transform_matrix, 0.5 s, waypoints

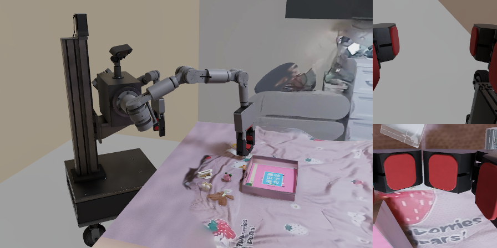R 663 -493 -3, 12 -2 -99, 84 54 9, 0. L 465 425 -160, 2 -1 -100, -3 -100 1, 106. Base. Head -52 38. Camera -402 -2051 859, 38 86 -34, 91 -41 0
right matrix: -0.532 0.838 0.121 0.663 0.843 0.538 -0.024 -0.493 -0.085 0.090 -0.992 -0.003; gripper: 0.000
left matrix: 0.999 -0.027 0.019 0.465 -0.027 -1.000 -0.014 0.425 0.020 0.013 -1.000 -0.160; gripper: 0.106
base: 0.000 0.000 0.000
head: -0.908 0.662

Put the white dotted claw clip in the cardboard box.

right matrix: -0.531 0.838 0.122 0.663 0.843 0.538 -0.024 -0.489 -0.085 0.090 -0.992 0.063
left matrix: 0.999 -0.029 0.014 0.465 -0.028 -1.000 -0.009 0.425 0.014 0.008 -1.000 -0.160
head: -0.907 0.662
